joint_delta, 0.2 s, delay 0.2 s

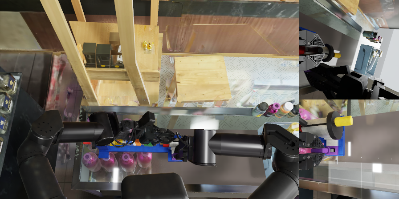R joints -83 -50 105 -130 129 -65 -15, 304 -134 98, 0 19 -98, -100 -1 0, 10. L joints 98 147 56 -97 78 -5 -13, 372 -106 141, 2 -86 -51, -96 -15 22, 15. Camera 52 12 1342, 39 -1 -92, 2 -100 2

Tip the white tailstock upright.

R504499503504504504499490 L500498501496501498496485
